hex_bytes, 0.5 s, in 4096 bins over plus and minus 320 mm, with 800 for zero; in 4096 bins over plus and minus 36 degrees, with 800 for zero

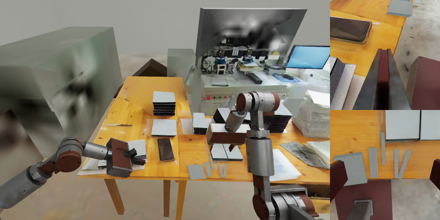R 255 561 488, 1 98 21, 100 0 -4, 84. L -102 596 436, 73 64 24, 31 0 -95, 0. Base. Camera 710, 0 58 82, 100 0 0

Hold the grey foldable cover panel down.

800800800800800800000800800800800800800FFF83880781A
